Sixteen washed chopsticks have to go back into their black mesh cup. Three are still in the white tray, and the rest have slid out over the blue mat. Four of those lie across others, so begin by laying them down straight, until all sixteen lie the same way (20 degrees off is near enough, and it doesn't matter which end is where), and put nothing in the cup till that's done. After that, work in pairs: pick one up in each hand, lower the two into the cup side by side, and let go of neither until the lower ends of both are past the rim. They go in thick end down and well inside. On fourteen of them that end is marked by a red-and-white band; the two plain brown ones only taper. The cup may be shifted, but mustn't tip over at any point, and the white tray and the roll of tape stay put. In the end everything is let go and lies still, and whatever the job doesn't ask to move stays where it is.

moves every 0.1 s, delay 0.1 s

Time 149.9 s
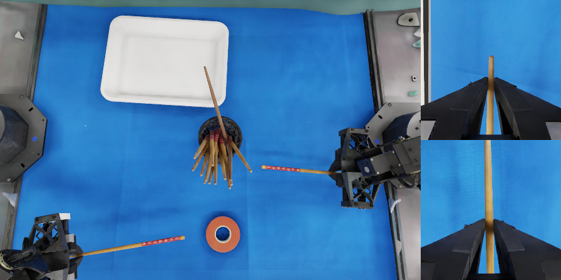C578 R566653268491600497490496401005 L435647224508599491479510597004

R484465503495521510495 L514461517492480496497
R483466503494521510495 L516462518491479496497
R482467503494520510495 L519463518491478496497
R480467504493520510495 L521463517491478496497
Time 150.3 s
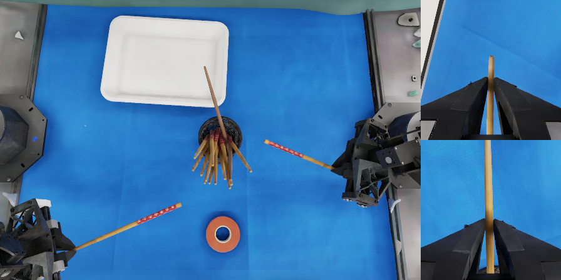C578 R562642268479598494466487407005 L439633229517597484458522588004

R480469504493521509495 L524465516491478496497
R479469504492521510495 L526465516491478495497
R479470503492520510495 L527467516490477495497
R477470504491520510495 L528468517490478495497
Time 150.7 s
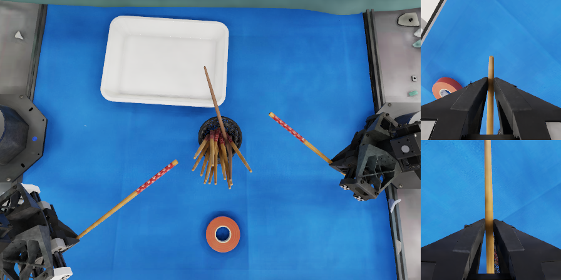C578 R557632270468594493446475420005 L445621235527594479439533572003

R477471504491520510495 L529469517490478495497
R476472505490520510495 L529470517490478495497
R477474504490520511495 L528472517489478495497
R476473505489520511495 L528473517489479494497
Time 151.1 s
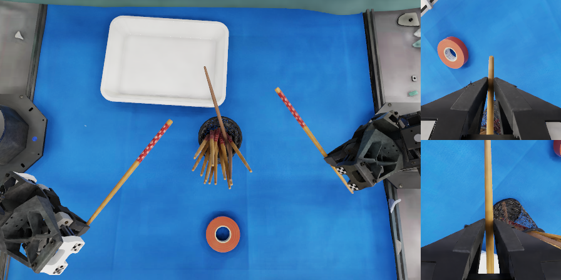C578 R551624271456590492432461438005 L452612241537590477426544551003

R476474504489519511495 L530474517489479493497
R476474505489519511495 L530475517488479494497
R476475505488518511495 L529477518488479494497
R476475505487518512495 L529477518488480493497
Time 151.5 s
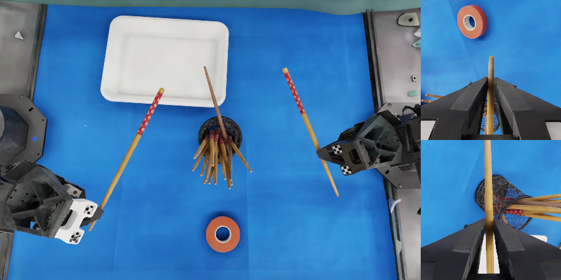C578 R545617272445583492425447461005 L460604247549584477420554526003

R476475505487518512495 L529477517487481492497
R476476504486517512495 L529478517487481492497
R476477504486516512495 L529479517487481492497
R476478505486516512495 L528480517487481492497
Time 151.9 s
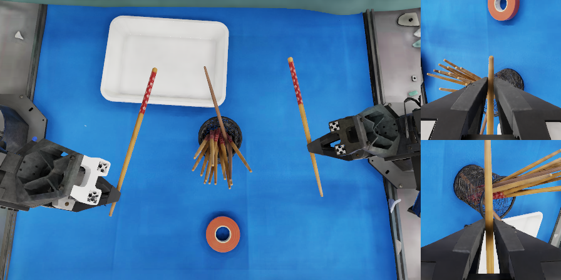C578 R538611273435575491426434486005 L468598253560577477421562501003

R477480505485516512495 L528481517486482492497
R477480505484516512495 L528482518486483492497
R477481505484515512495 L528482518486483491497
R478483506484514512495 L527483518485483491497
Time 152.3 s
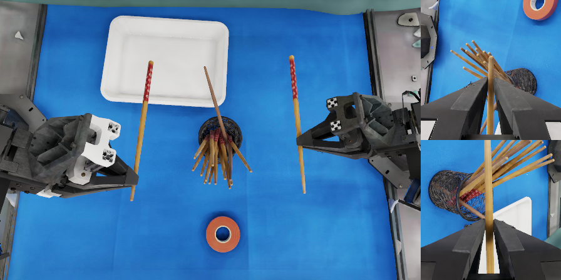C578 R532606274425565492434426512005 L475593258571568479429567476003

R479484506484513512495 L526487517485484491497
R479486506483513511495 L525490517485485492497
R480489505482513511495 L524494516485486492497
R481490506482513511495 L524496517485486492497
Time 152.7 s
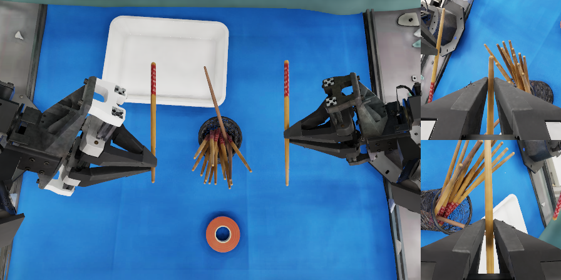C578 R526602276416554492448423537005 L482587263581555482443567453003

R482491506482511511495 L523497517484486492497
R483491506483510512495 L523498517484487492497
R483492506481510512495 L521497517484488491497
R484492505481510512495 L521498517484489491497
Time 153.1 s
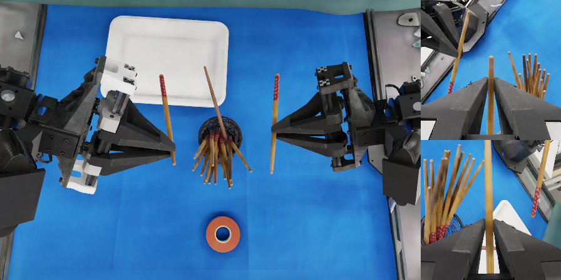C578 R520599277409542493463429559005 L488585267589543485458562433003

R484493506481509512495 L520499516484489491497
R485493506481509512495 L519499516483490490497
R486494506480508512495 L518499515483491490497
R487495506479507512495 L518501515483491490497
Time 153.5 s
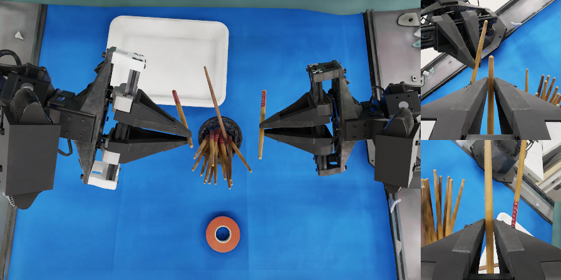C578 R516598277404528493477441577005 L492583271595530488473552419003

R491496505487505508495 L514502512488494494497
R491496504489504508495 L512502512489495494497
R491497504488503508495 L511503512489496493497
R492497504488503508495 L511503511491496493497
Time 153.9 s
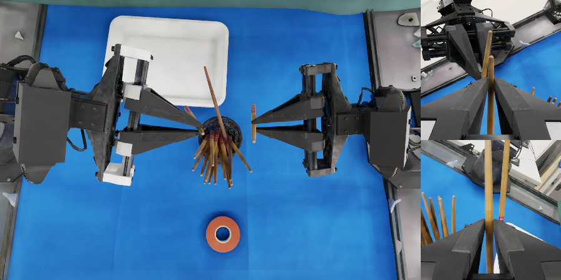C578 R513597278402518494486455588005 L496583273598519490483538409003

R493496504488503508495 L511503511491496493497
R492497505486503509495 L511504510489496493497
R493497505487503508495 L510503511489496493497
R494497504487502509495 L509503510489497493497
